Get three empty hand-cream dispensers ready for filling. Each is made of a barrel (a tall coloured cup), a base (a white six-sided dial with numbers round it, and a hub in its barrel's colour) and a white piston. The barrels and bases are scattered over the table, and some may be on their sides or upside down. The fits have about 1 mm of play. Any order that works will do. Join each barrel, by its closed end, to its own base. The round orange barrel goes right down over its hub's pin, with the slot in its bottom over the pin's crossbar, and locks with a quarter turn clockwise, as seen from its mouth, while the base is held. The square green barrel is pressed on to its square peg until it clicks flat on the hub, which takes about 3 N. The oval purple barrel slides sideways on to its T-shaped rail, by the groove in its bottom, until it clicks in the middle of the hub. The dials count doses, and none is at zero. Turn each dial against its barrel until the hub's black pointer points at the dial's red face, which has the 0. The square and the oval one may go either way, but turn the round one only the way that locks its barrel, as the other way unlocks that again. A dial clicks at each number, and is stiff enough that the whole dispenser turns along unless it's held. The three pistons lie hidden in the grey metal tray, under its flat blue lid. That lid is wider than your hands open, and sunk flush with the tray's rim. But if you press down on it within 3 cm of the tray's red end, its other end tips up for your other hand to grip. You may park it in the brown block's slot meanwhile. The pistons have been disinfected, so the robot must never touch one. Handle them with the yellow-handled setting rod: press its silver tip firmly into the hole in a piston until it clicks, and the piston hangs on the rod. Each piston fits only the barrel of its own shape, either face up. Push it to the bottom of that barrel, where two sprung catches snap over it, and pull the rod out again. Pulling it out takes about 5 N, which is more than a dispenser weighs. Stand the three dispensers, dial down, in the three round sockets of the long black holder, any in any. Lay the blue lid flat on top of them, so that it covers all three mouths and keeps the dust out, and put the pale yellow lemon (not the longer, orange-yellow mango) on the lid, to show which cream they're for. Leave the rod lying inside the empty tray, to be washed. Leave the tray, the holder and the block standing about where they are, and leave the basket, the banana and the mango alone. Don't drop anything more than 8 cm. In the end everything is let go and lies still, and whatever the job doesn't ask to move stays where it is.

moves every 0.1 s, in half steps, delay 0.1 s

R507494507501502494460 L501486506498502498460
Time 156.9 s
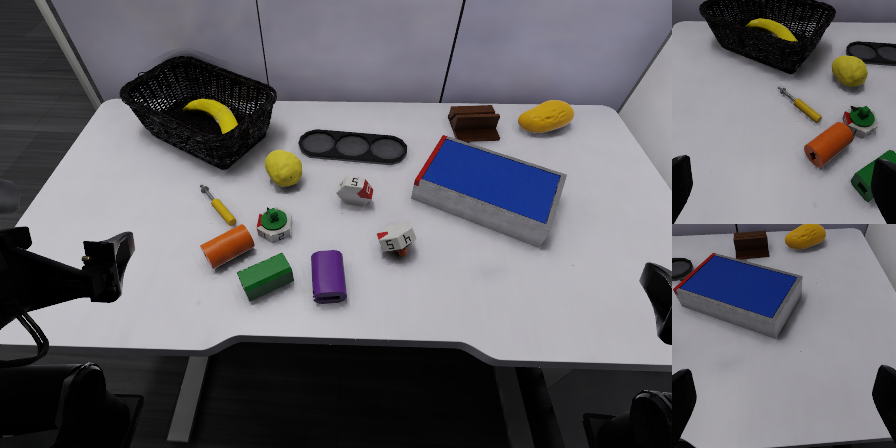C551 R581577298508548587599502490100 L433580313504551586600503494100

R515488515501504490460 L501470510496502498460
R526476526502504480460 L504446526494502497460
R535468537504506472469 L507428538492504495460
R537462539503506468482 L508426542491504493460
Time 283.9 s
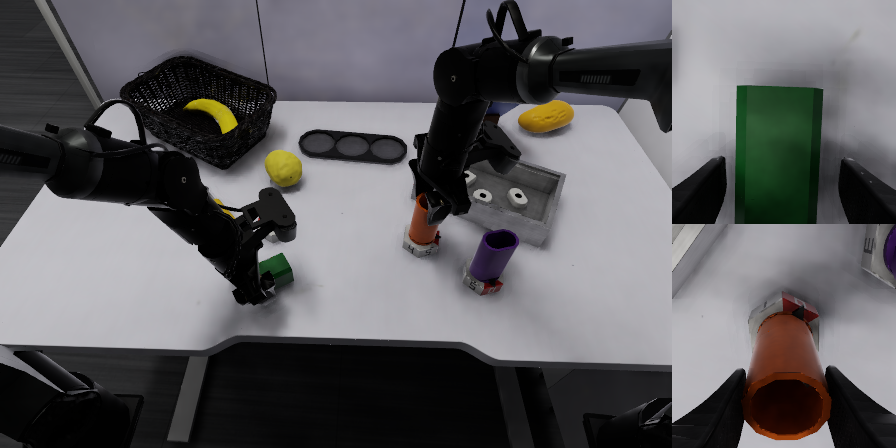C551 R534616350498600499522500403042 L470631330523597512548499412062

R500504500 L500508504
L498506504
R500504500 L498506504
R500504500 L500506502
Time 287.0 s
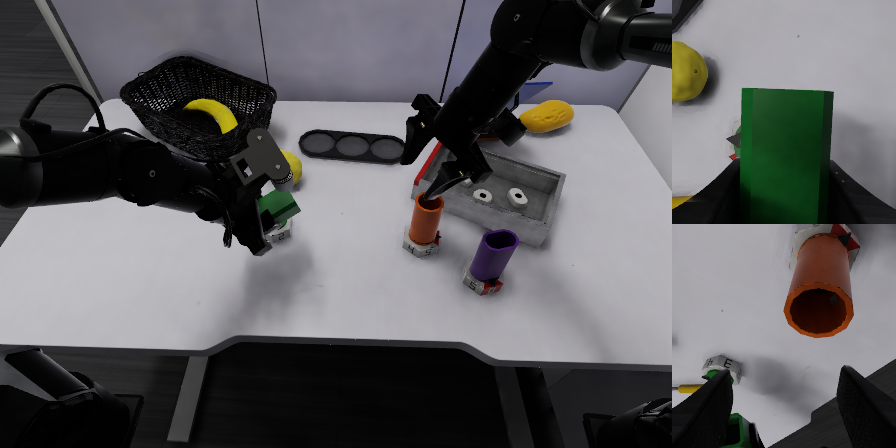C551 R527600351461592499543517411059 L475611348533579551552530420039

R487464509513486529500 L539468559535506489490
R489462511514488527500 L549480552533510489490
R491458515519488529500 L561488551535514487490
R493462513516490525500 L558488543529512487490
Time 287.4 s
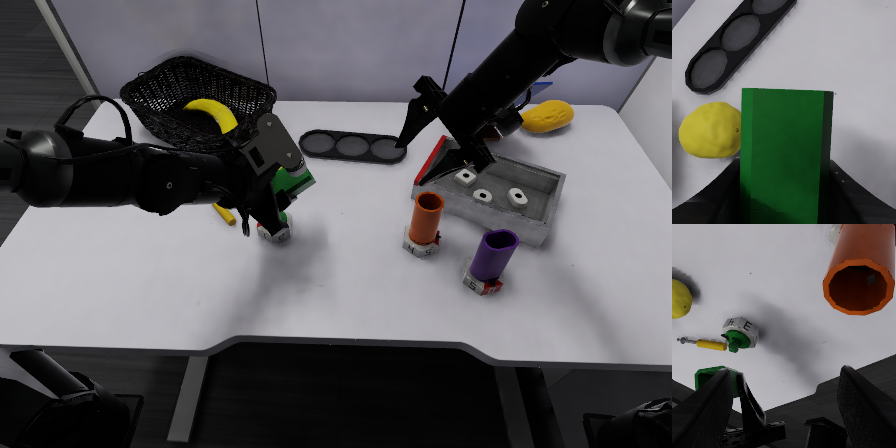C551 R524594354445584502547533418059 L482609359540564565551543426039

R489466513516490525500 L569486534531516481490
R487470515518490525500 L579486529530520477490
R489476511514492519500 L566482520524518480490
R487486509509494515500 L565482506522518480490
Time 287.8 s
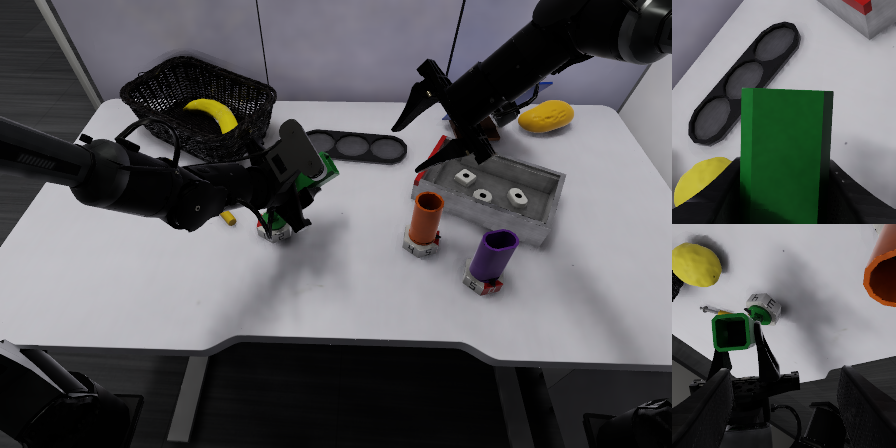C551 R522590356436577505547543423059 L490610364549553569549549428039

R487494509507496511500 L564480501520518478490
R487500509505498510500 L564482499518518478490
R491502509505500508500 L548482496515514483490
R493504507 L542480492513514483490
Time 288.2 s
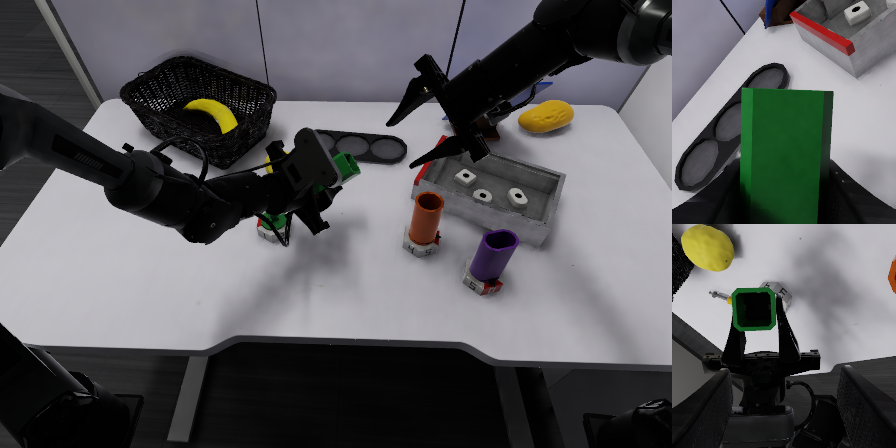C551 R520589356433574505548548426059 L498610365558543569548551428039

R493506507 L539480491511514483490
R492506505 L537482489509512483490
R492506505 L533484487507512485490
R492506505 L531484487507510487490
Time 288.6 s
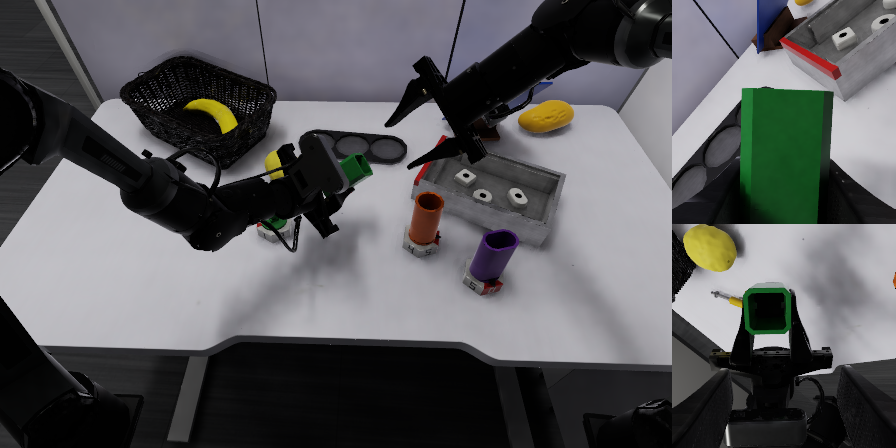C551 R520590357432573505547549426059 L503610364564536567547551428039

R492504505 L525482490505508490490
R494502504 L525482490505508490490
R496502504 L527484488505510488490
R496500504 L525484488505510488490
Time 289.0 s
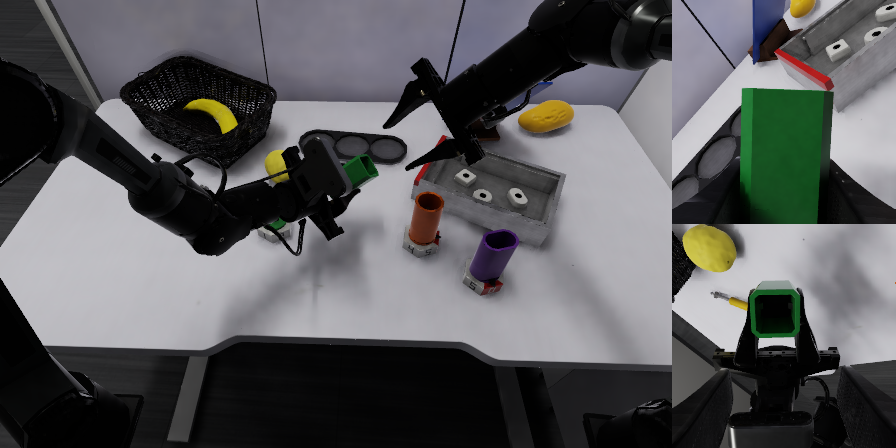C551 R519590357432573505547549426059 L505610364568533566547550427039

R496500504 L521482490505508490490
R498500502 L515482493505506492490
R498500502 L514484495503504494490
L512484495504504496490
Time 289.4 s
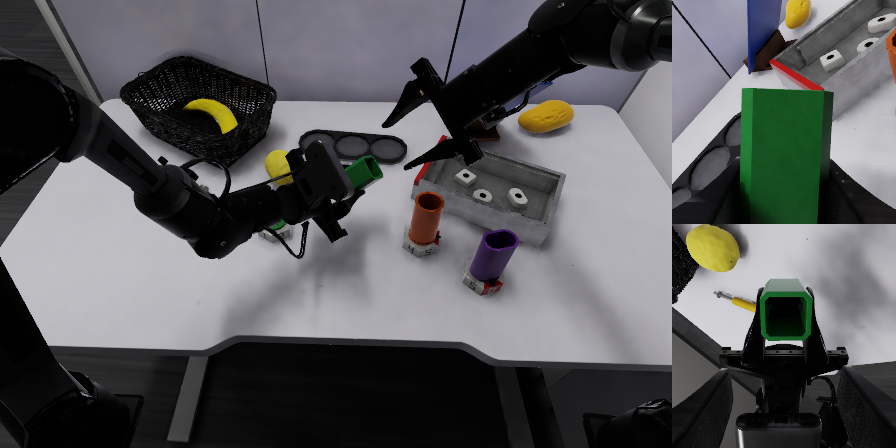C551 R519590357431572506546550426059 L506610363570531565546550427039

L511484493504504496490
L510486495502504496490
L508488497
L504490500
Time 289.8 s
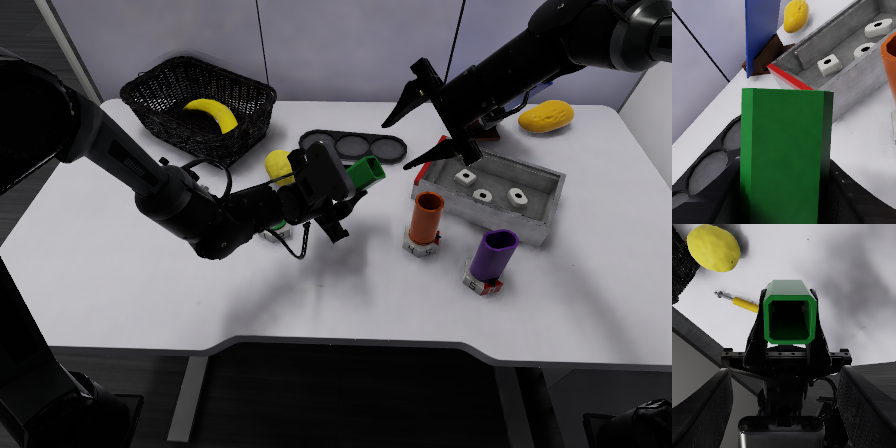C551 R519590357431572506546550426059 L507610362571530564546549426039

L502490502
L502490502
L500492504
L500494502
